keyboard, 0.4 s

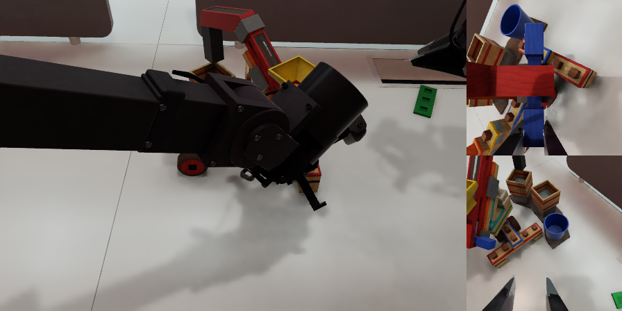R 269 302 466, -64 62 45, 58 2 81, 26. L 79 400 388, 17 68 71, 49 57 -66, 16. Camera 533, 2 74 68, 100 -2 0

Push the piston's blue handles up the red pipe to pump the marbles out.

L> a5 r6 w7 x16
